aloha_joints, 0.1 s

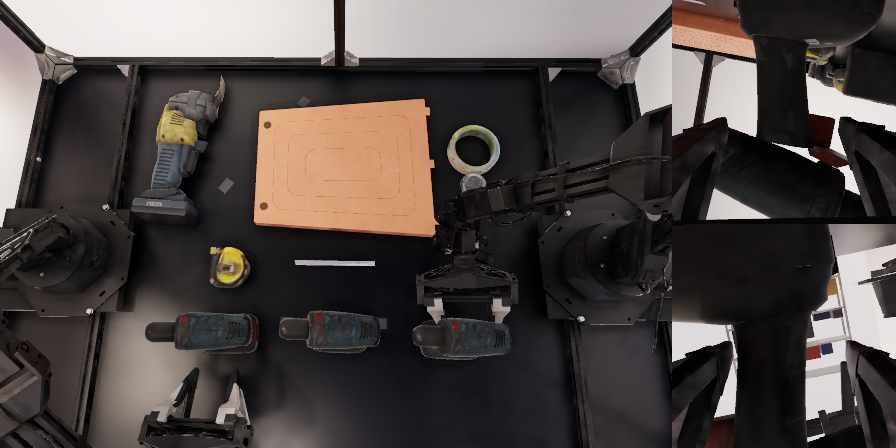R joints -13 16 48 61 74 40, -126 -219 69, -89 -9 -45, 0 -98 20, 60. L joints -55 35 0 37 108 21, -192 177 103, 89 -7 -45, -2 98 -19, 60. Camera -147 -15 819, 27 2 -96, 2 -100 -1
[-0.967, 0.615, 0.004, 0.643, 1.878, 0.360, 0.99, -0.226, 0.271, 0.831, 1.065, 1.294, 0.698, 0.99]

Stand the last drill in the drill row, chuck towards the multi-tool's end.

[-0.967, 0.615, 0.004, 0.643, 1.878, 0.360, 1.00, -0.331, 0.240, 0.785, 0.976, 1.374, 0.738, 0.99]
